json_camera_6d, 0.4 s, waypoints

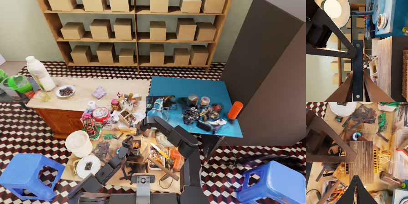R -117 240 1151, -51 61 60, -8 -73 68, 1. L -158 260 1151, 32 -69 65, -2 68 73, 16. Camera 1340, 2 -68 -73
{"right": {"position": [-0.117, 0.240, 1.151], "rotation": [-0.857, -0.300, -0.419, -0.076, -0.731, 0.678], "gripper": 0.001}, "left": {"position": [-0.158, 0.260, 1.151], "rotation": [0.948, 0.244, -0.205, -0.016, 0.679, 0.734], "gripper": 0.016}}

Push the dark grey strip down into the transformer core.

{"right": {"position": [-0.117, 0.240, 1.151], "rotation": [-0.856, -0.296, -0.425, -0.083, -0.731, 0.678], "gripper": 0.000}, "left": {"position": [-0.158, 0.260, 1.151], "rotation": [0.948, 0.245, -0.205, -0.016, 0.678, 0.735], "gripper": 0.031}}
